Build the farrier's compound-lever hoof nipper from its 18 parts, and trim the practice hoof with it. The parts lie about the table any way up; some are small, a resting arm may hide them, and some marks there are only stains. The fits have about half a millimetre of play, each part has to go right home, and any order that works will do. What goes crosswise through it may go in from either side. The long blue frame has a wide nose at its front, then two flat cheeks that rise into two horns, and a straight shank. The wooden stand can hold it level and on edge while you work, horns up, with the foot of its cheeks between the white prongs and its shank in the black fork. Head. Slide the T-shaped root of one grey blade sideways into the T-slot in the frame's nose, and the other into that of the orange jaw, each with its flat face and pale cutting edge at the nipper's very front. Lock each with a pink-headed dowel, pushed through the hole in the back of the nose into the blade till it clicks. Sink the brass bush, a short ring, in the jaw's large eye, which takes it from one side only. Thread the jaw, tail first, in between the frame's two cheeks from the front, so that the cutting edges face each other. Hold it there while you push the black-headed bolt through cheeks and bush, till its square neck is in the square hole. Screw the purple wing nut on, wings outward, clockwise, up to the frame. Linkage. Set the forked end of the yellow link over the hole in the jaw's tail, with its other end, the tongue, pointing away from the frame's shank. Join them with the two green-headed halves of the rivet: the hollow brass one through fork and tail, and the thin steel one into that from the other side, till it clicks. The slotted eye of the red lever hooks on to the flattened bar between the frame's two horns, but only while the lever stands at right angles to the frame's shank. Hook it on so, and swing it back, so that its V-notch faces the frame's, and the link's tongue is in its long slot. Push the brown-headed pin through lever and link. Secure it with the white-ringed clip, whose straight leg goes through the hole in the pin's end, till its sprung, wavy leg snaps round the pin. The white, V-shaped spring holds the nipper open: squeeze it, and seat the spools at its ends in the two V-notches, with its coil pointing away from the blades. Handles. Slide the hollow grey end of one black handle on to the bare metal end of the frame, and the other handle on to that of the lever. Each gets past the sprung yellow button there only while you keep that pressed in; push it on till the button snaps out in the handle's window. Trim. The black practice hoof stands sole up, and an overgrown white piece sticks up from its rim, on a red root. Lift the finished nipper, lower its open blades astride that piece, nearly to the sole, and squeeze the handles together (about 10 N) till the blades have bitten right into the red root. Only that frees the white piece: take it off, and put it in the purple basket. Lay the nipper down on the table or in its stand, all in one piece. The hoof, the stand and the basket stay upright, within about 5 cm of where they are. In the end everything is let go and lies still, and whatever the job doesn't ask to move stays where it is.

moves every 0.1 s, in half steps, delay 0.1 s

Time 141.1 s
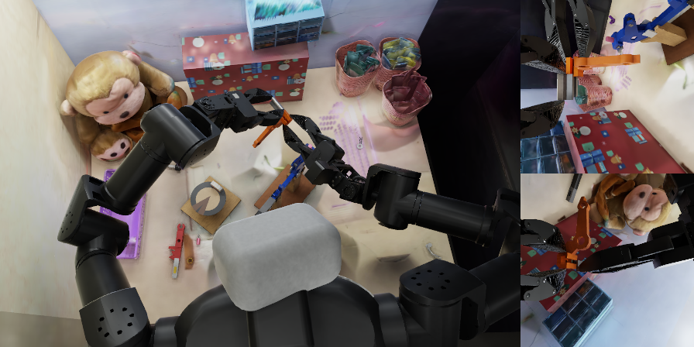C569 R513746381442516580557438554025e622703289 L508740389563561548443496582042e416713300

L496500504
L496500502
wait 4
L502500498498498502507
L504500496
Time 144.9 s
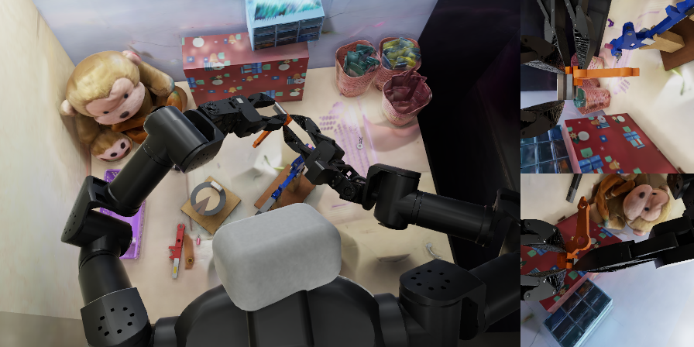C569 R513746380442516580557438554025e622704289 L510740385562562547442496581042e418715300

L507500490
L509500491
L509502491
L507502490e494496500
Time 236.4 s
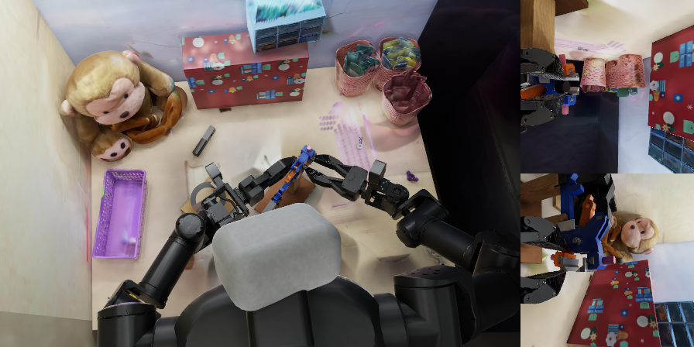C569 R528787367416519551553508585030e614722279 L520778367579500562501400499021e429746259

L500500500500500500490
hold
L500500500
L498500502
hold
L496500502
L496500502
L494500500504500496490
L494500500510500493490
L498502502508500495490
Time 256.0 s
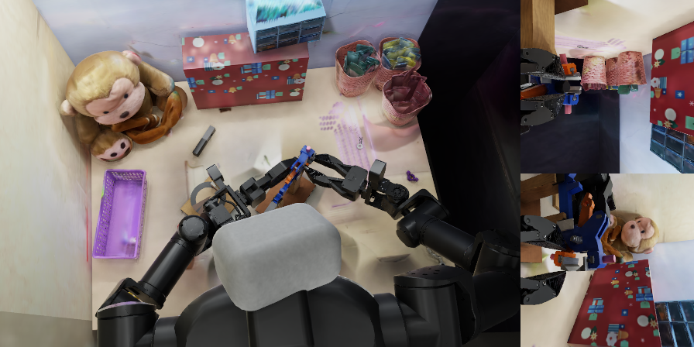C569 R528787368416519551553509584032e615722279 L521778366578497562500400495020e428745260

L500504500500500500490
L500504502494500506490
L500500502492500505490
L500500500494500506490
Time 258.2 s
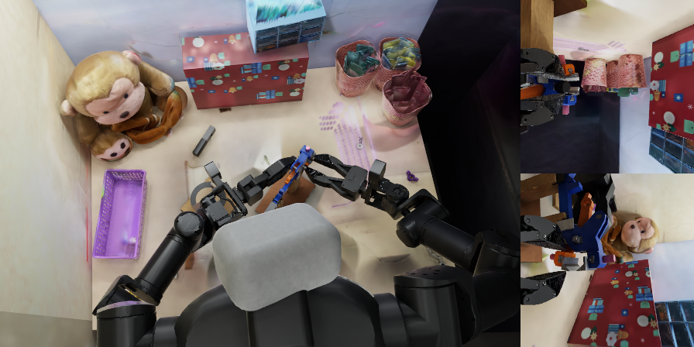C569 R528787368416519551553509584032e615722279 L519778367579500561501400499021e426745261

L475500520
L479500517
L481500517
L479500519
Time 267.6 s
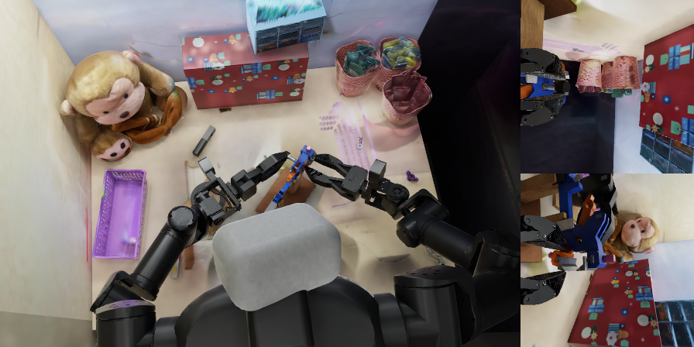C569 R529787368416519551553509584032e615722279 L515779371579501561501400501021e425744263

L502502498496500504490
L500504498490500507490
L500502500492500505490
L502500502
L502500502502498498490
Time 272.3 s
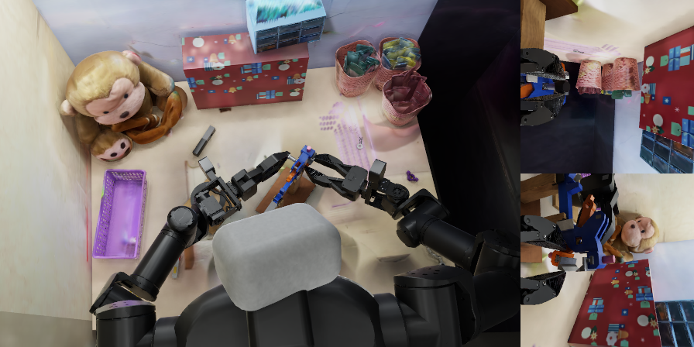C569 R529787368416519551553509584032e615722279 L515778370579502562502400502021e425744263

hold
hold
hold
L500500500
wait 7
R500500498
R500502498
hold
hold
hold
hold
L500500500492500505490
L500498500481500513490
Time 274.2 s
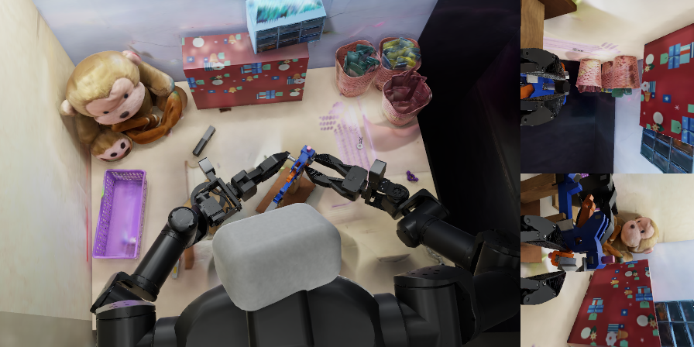C569 R529786368416519551553509584032e615722279 L515779370579502562502400502021e425744263

L498496498487500509490
L496498496496500504490
L498502498506498494490
L500502500515500489490
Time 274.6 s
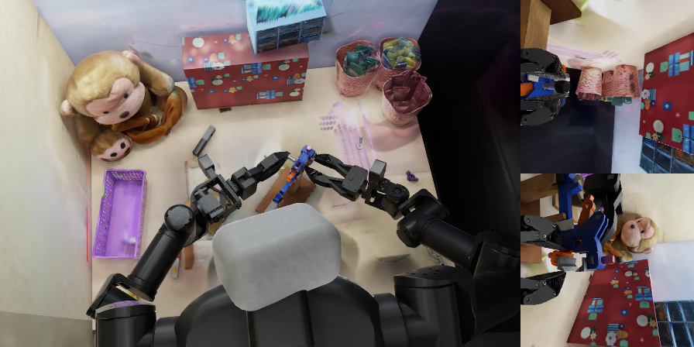C569 R529786368416519551553509584032e615722279 L515778370579510561507400507021e424744262

L502504502517500485490
L504504504521500485490
L504502502515500489490
L504500502508500493490
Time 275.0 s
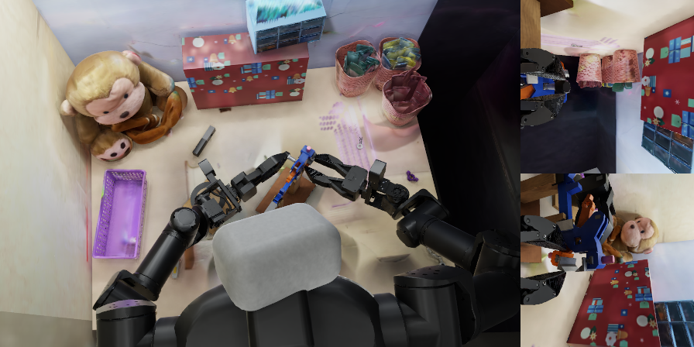C569 R528786368416519551553509584032e615722279 L515778370579494561497400494021e426744264

L502498500500500500490
L502498498490498507490
L500498498487500509490
L500498498488500507490
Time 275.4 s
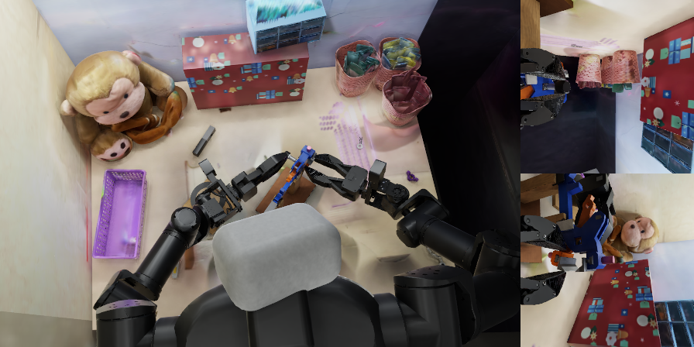C569 R529787368416519551553509584032e615722279 L515779370579497562499400496021e426744264

L500498498494500504490
L500498498
hold
hold
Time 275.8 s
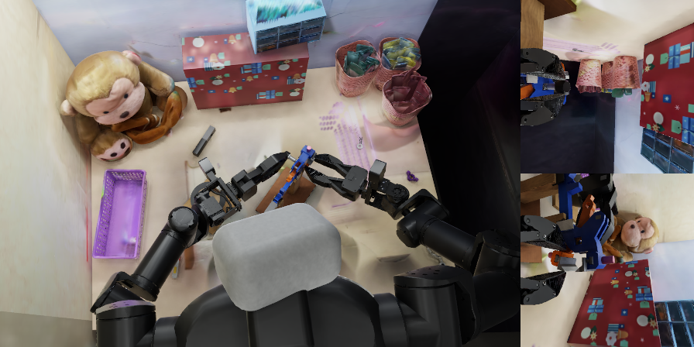C569 R529787368416519551553509584032e615722279 L515779370579501562501400500021e425744263

L500500500
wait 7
R500500500
R502498502
hold
hold
hold
hold
L500500498510500493490
L498502498521500485490
L502506500517500491490
L504506504506500496490
L504502504494500506490
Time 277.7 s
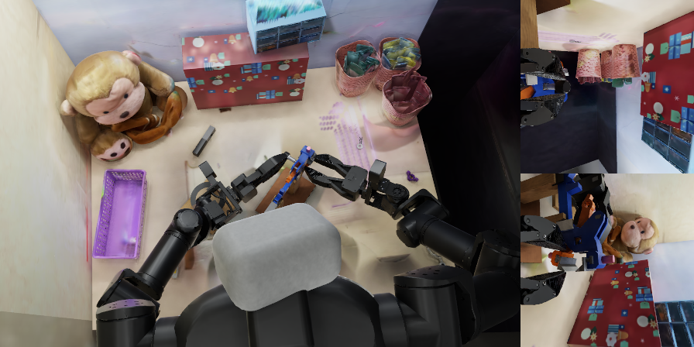C569 R528786367416519551553509584032e615722279 L515778370578489561494401490021e428744265

L504500504483500515490
L500496500477500519490
L496494498473500520490
L494496496481500515490
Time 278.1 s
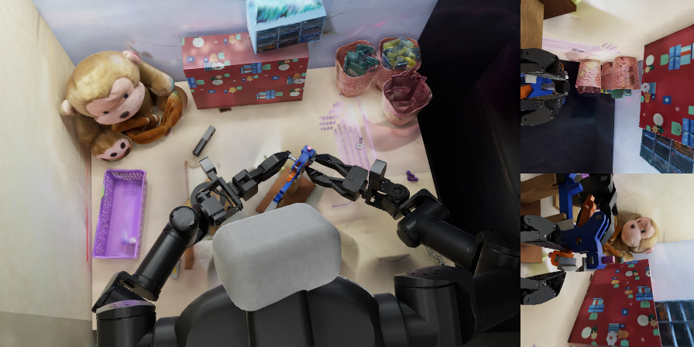C569 R529787368416519551553509584032e615722279 L516779371578505562503400504020e426744263

L494496494489500509490
L496500496502500498490
L498502498513502491490
L498504500515500489490
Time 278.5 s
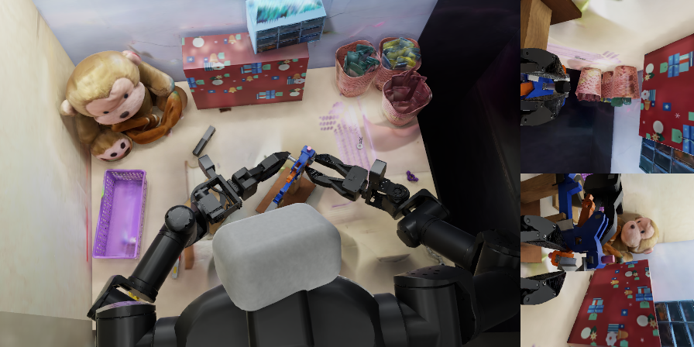C569 R529786368416519551553509584032e615722279 L515778370578510561506401508021e424744261

L502502502515500491490
L502502502508500497490
hold
hold
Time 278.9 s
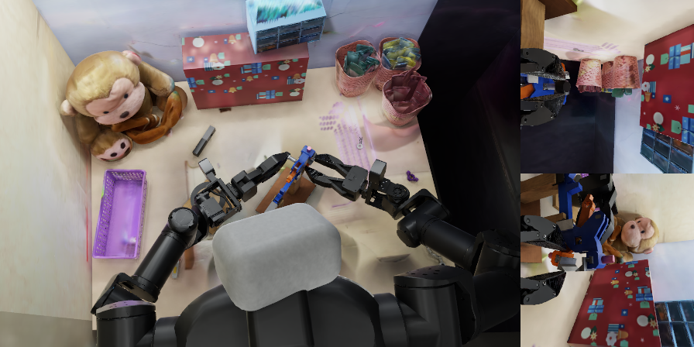C569 R529786368416519551553509584032e615722279 L515779370579501562501400500021e425744262

hold
L500500500
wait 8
L496500504
L492500505
L492500505
L487500509
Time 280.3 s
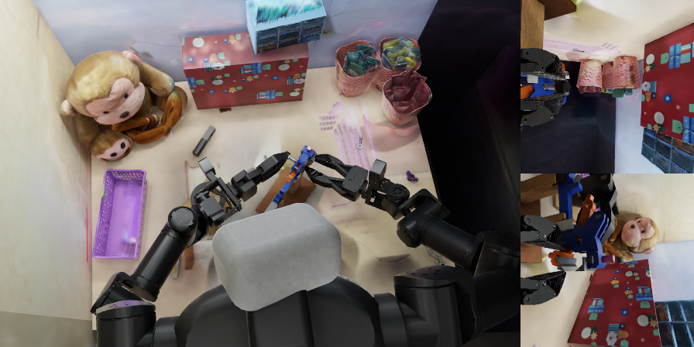C569 R529787368416519551553509584032e615722279 L515779370579501561502400500021e425744263

L485500511
L483500513
L485500511
L487500509
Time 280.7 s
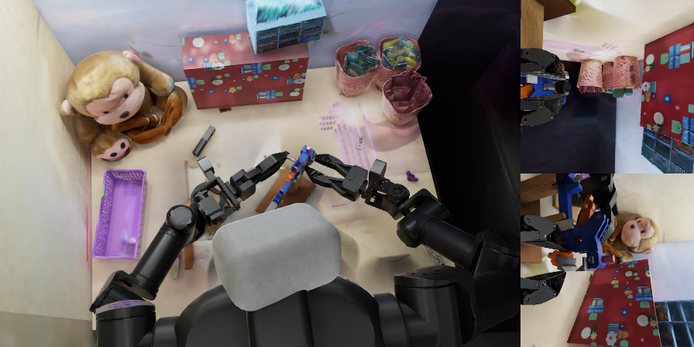C569 R529786368416519551553509584032e615722279 L514779370580501561502400500021e425743264

L489500509
L489500509
L492498507
L496496506
L498498504
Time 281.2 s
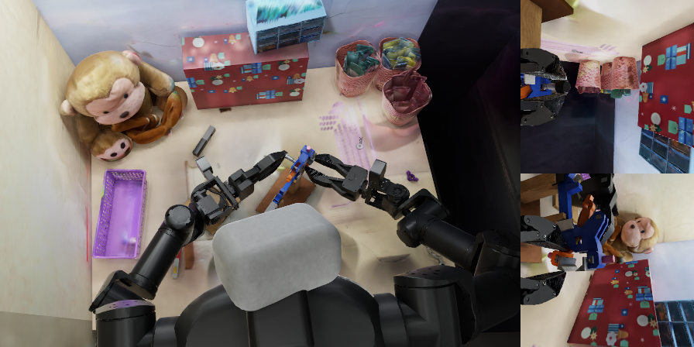C569 R529786368416519551553509584032e615722279 L513779371579502561502400500021e424743264

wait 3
R498500498
hold
R498498498
R498498498
R498496496
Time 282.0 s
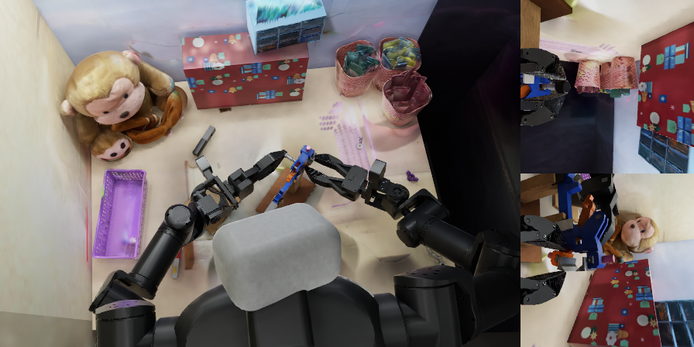C569 R529786368416519551553509584032e615722279 L513779372579502561502400500021e424743264

R498496496
R496498496
R498500496
R498500496
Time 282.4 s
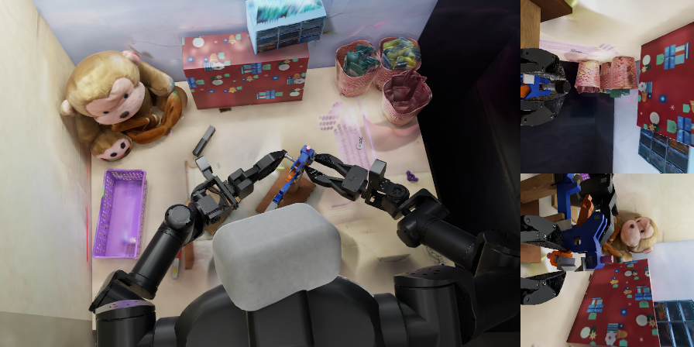C569 R529786368416519551553509584032e615721279 L513779372579502561502400500021e424743264

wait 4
R498498498
R498496498
R498496498
R498494498
R498496498
R498498498
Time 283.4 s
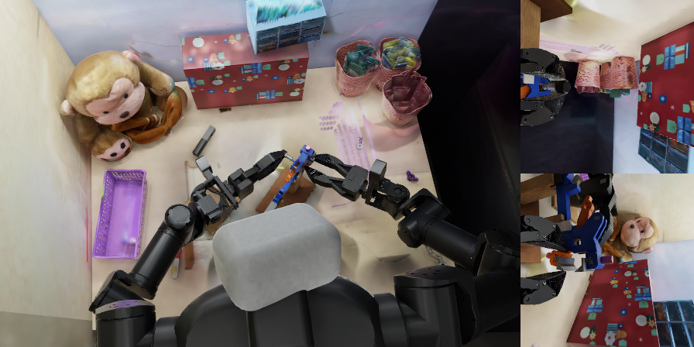C569 R529785367416520551553509584031e616721278 L513779372579502561502400500021e424743264

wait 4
L498498500500502496490
L496496500500504494490
L500498498
L504498496
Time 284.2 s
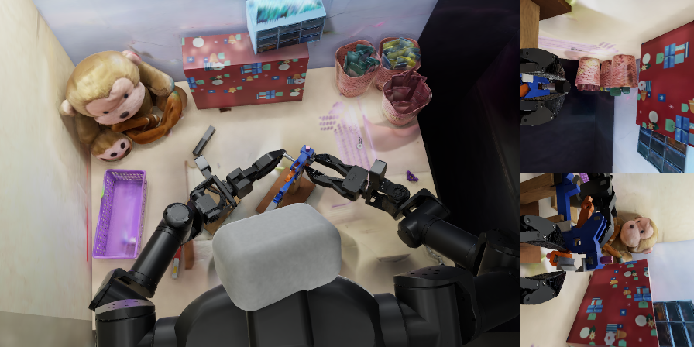C569 R529785367416519551553509584031e616721278 L512778372580500561500400500021e424743265

L506500494
L508500493
L508500493
L511500491
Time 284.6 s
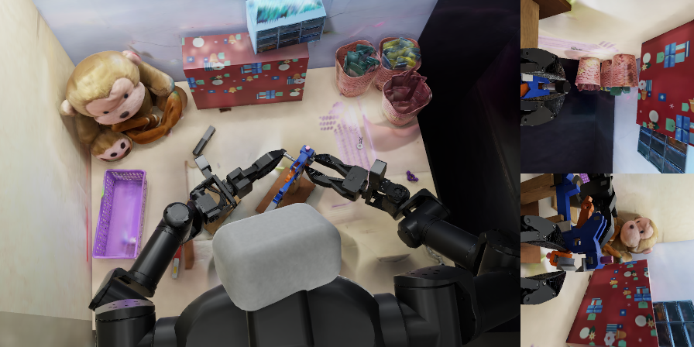C569 R529785367416519551553509584031e616721278 L512778372580499560499400500021e424743265

L511500491
L511500491
L510502493
L510502493
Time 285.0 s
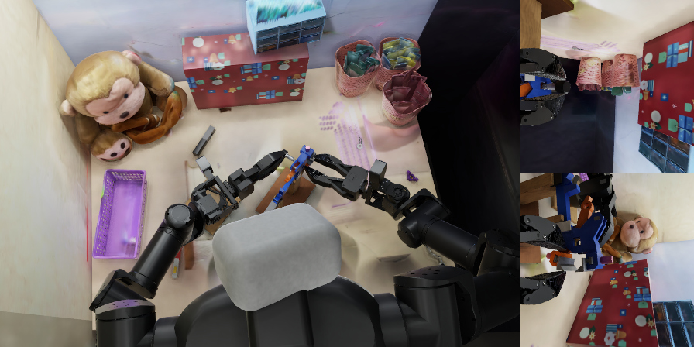C569 R529785367416519551553509584031e616721278 L513778371580499560499400500021e425743264

L511500491
L509500491
L511500491
L511500491
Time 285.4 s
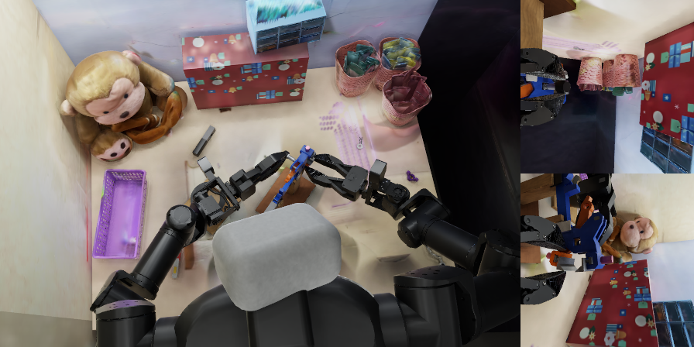C569 R529785367416519551553509584031e616721278 L514778370580500561499400500021e425743264

L508500493
L508500493
L508500493
L507500492
L507500492
L507500492
L506500494
L506500494
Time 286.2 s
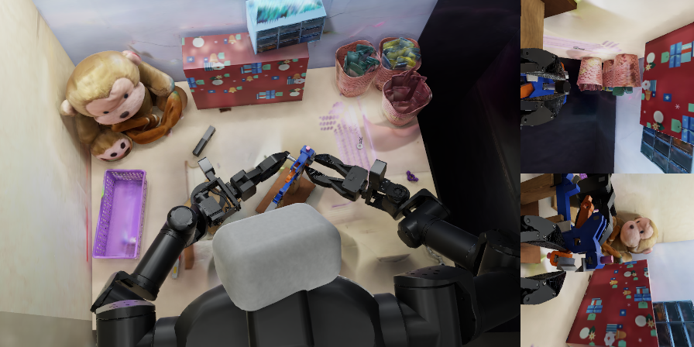C569 R529785367416519551553509584031e616721278 L515778370579499561499400500021e425744263

L500500500
hold
hold
hold
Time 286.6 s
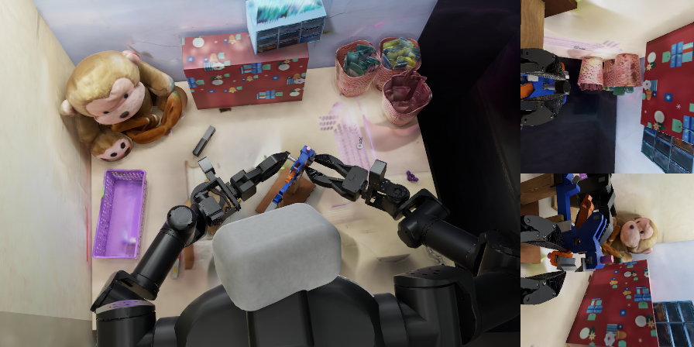C569 R529785367416519551553509584031e616721278 L515778370580499560499400500021e425744264

hold
L500502500504498496490
L500502500510498495490
L500502502506500496490
hold
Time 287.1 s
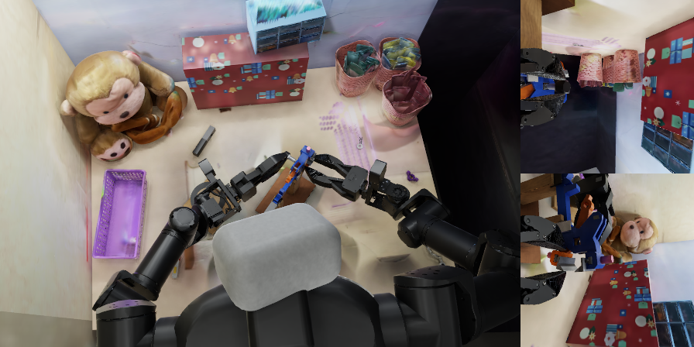C569 R528785367416519551553509584031e616721278 L515778370579495561497400496021e426744264

L500500502498500502490
L500498502494500506490
L498496502490498507490
L496494500488498507490
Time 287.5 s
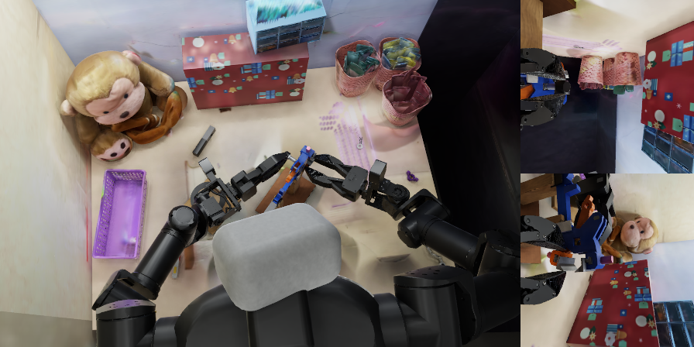C569 R529785367416519551553509584031e616721278 L515778370580499560499400499021e426744264

L496496500492500505490
L494496500
L496498502
L498500504504500496490
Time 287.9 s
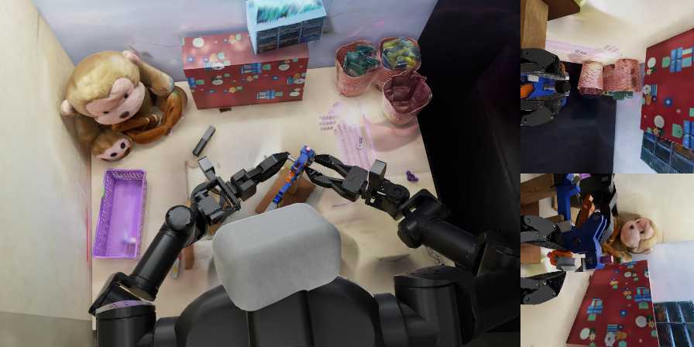C569 R528785367416519551553509584031e616721278 L515778370580504560502400504021e424744263

L498498504506500494490
L498498504506500496490
L498498504
L498498504
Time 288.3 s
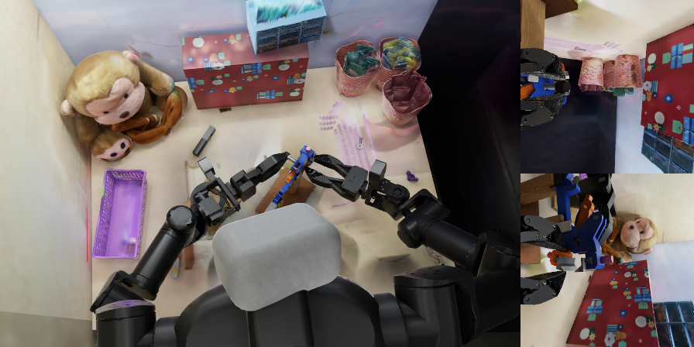C569 R528785367416519551553509584031e616721278 L515778370580500560500400500021e425744263

L498498504
L498498504
L500500500
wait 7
R500500502
R500498502 L498500502
R502498502
R502498502 L500502502
hold
hold
hold
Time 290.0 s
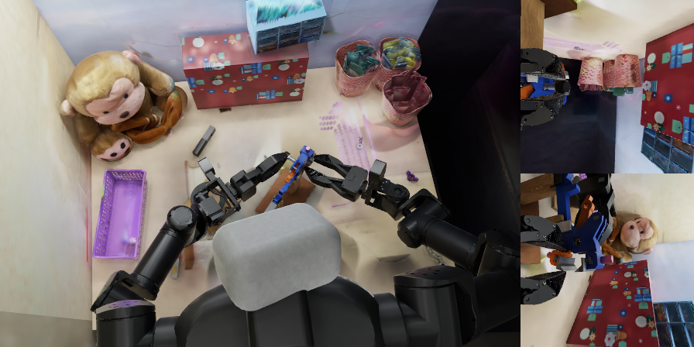C569 R528785367416519551553509584031e616721278 L515778370580499560499400500021e425744264

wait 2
L502502500
L504502498
L504502496
L504500496
L506500494
L508500493
L508502493
L500500500
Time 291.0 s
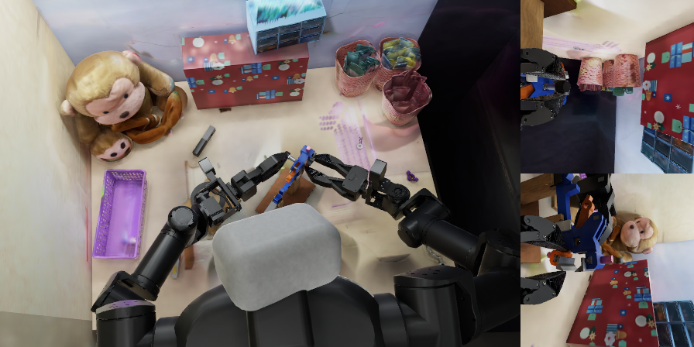C569 R529785367416520551553509584031e616721278 L515778370579499561500400500021e425744263

hold
hold
hold
hold
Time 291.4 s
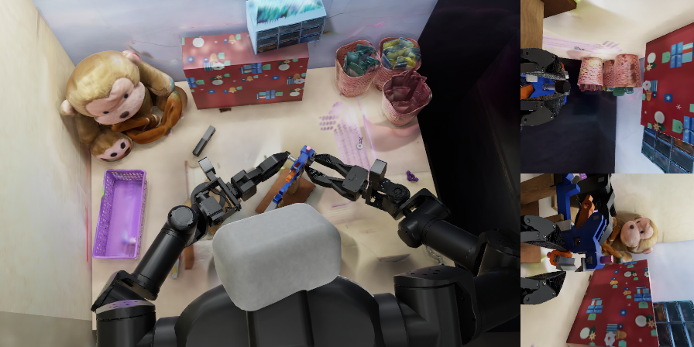C569 R529785367416520551553509584031e616721278 L515778370580500560500400500021e425744264

R500502500498500502500
R500504500494502504500
R500508500492502505500
R502508500492504507500
R502510500492504505500
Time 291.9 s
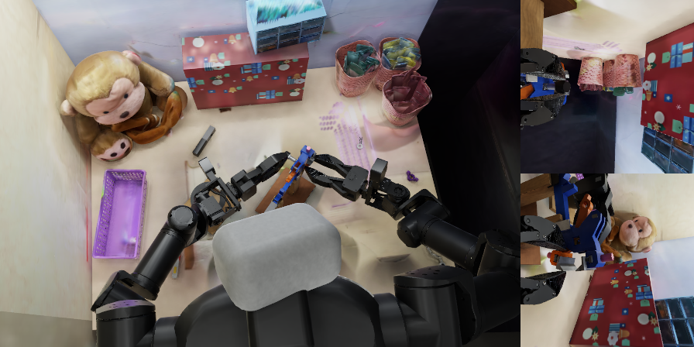C569 R529785367416519551554514583031e616721278 L515778370580499560499400500021e425744264

R502512498492502505500
R502510498494502504469
R504510498498502500469
R504508500498502498471
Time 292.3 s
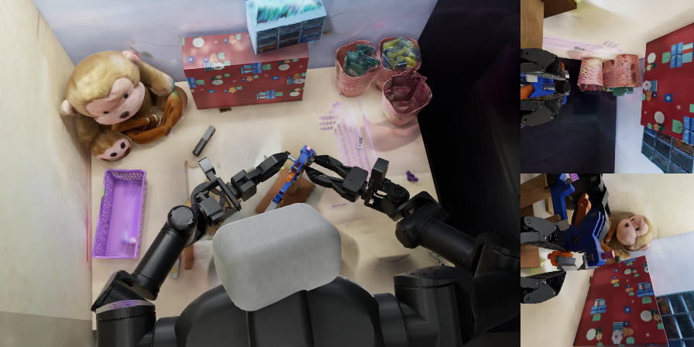C569 R528786367416517551554518582029e615722278 L515778370580500560499400500021e425744264

R504508500498502498471
R504508500498500500471
R504508500
R504508500
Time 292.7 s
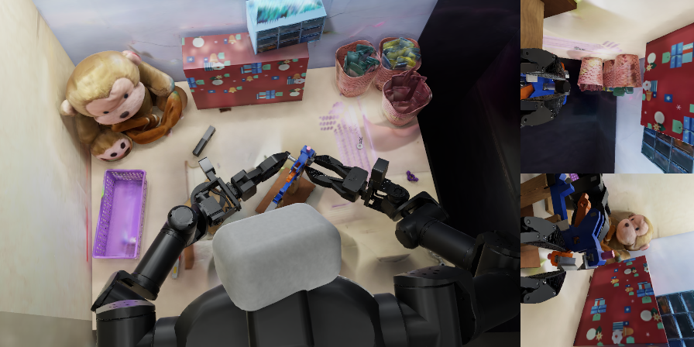C569 R528786367416517551554518582029e615722278 L515778370580500560500400500020e425744264

R502508498
R502508498
R502506500
R502506500
R502506500
R502506500
R504504500502502496490
R504502500507502492490 L500500500
R504500500508502493490 L500500500
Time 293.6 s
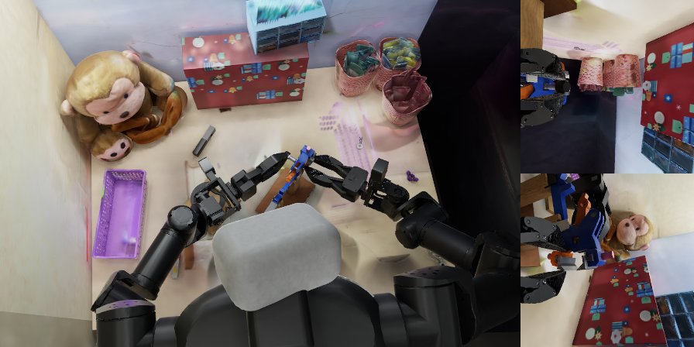C569 R528786367416518552554516582029e615722278 L515778370580500560500400500020e425744264

R504500500508500495490
R504498500508500495490
R504498500508500493490
R502500500504500496490
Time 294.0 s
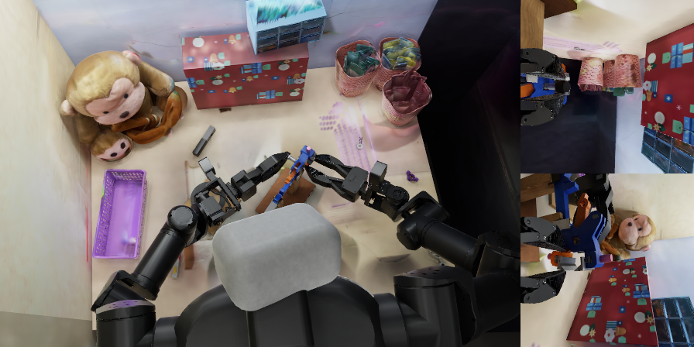C569 R529785367417518554556508583029e615721278 L515778370580500560500400500020e425744264

hold
hold
hold
R502498498502500498490
R502498500
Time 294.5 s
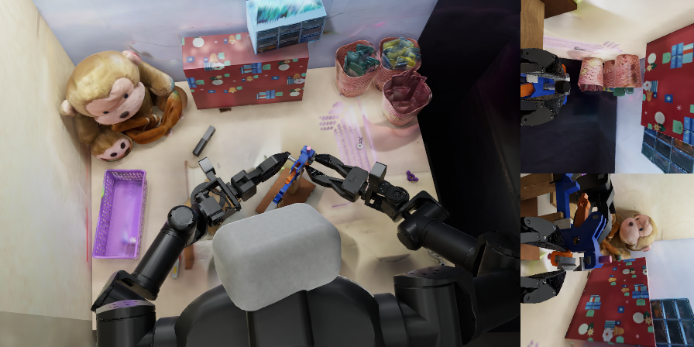C569 R529785368418518554556506583029e616721278 L515778370580500560500400500020e425744264

R502496500504500498490
R502494500504500496490
R500496498
R500496498
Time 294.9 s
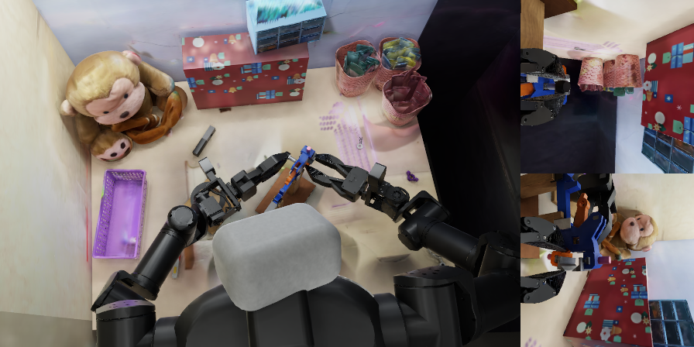C569 R529785368418519555556504583029e616721278 L515778370580500560500400500020e425744264

hold
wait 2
L502500500
L504500498
L506500498
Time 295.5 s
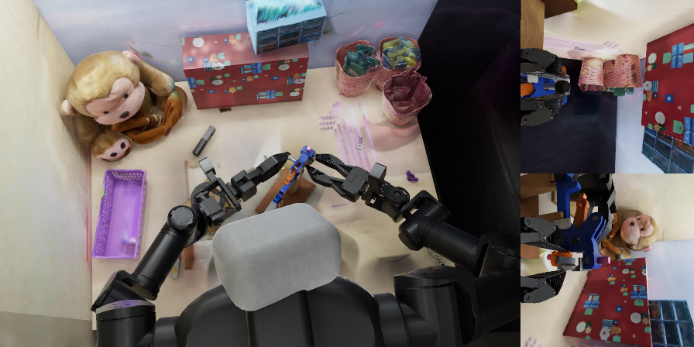C569 R529784368418519555556503583029e617720278 L515778370580500560500400500020e425744264

L506500496
L504500498
L506500496
L506500496
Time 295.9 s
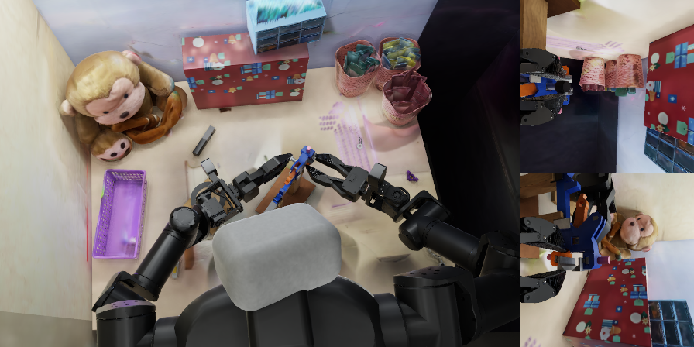C569 R529784368418519555556503583029e617720278 L517778369580500560499400500020e426744263

L506500496
L510500495
L512500493
L500500500
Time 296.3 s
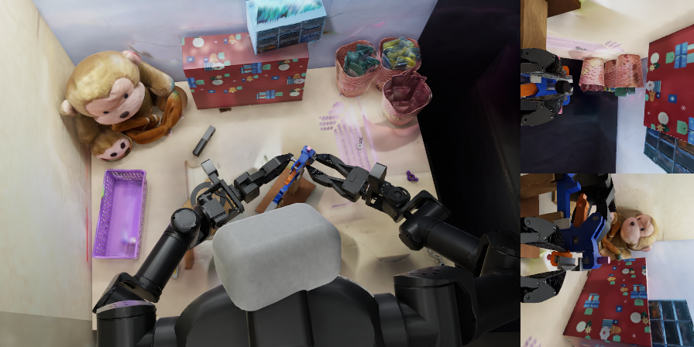C569 R530784368418519555556503583028e617720278 L517778369579500561500400500021e426744263

hold
hold
hold
hold
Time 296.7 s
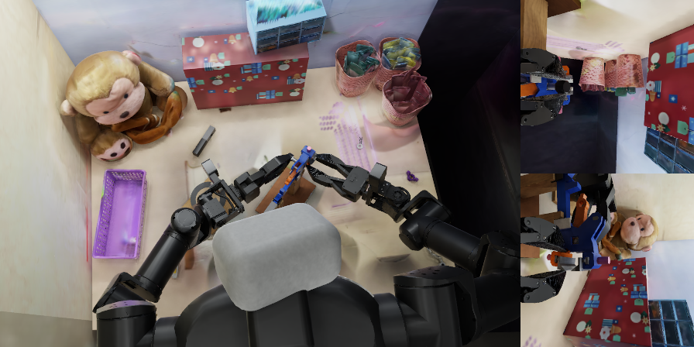C569 R530784368418519555556503583028e617720278 L517778369580500560499400500021e426744263

L500502498504498498490
L500502498506498496490
L502504500
L502502502
L502500502496500504490
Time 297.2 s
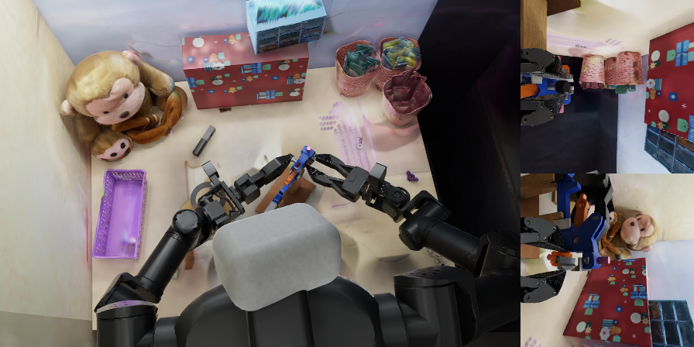C569 R530784367418519555556503583028e617720278 L517779368579497561497400498021e427744263

L502498502494500506490
L498496502494500506490
L498498500494500506490
L496498500500500502490
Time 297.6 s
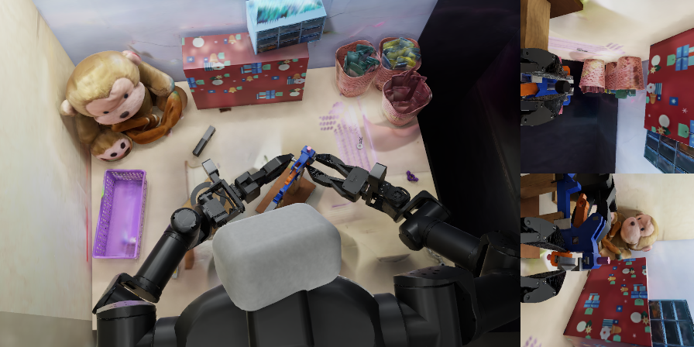C569 R530784368419519555556503583028e617720278 L518779369580503560501400503021e426744262

L496498500504498498490
L498500500504498496490
L500502502506500496490
hold
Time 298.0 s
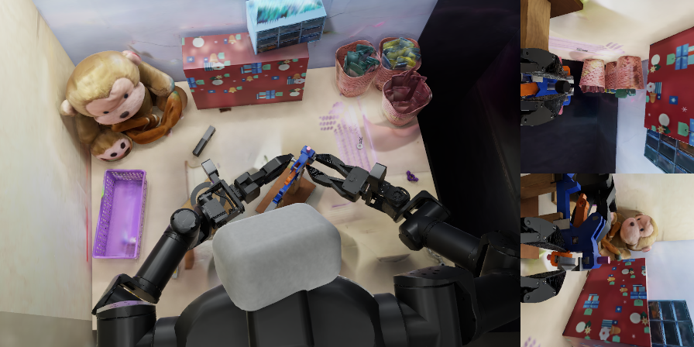C569 R529784367418519555556503583028e617720278 L517778368580501561500400501021e426744262

hold
hold
hold
L500500500
hold
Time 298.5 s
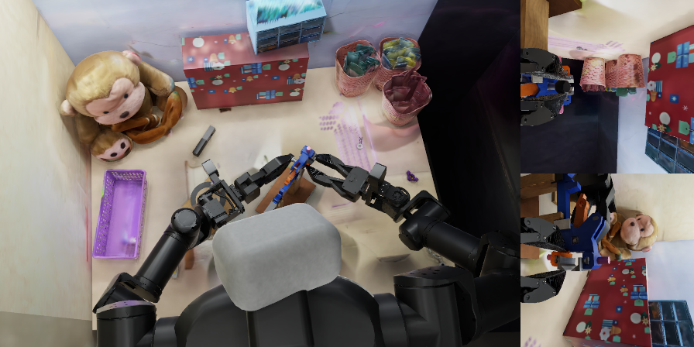C569 R529784367418519555556503583028e617720278 L517778368580500560500400500021e426744262

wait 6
L500500498
L502498496
L504498494
L506500494
L506500494
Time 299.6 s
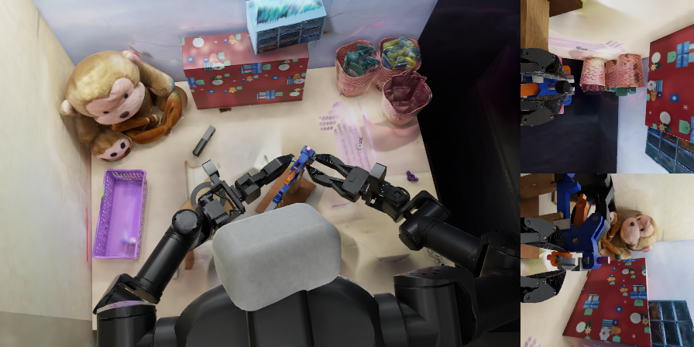C569 R529784367418519555556503583028e617720278 L518778368579500561500400499021e426744262

L508500493
L510500493
L513500491
L500500500500500500490
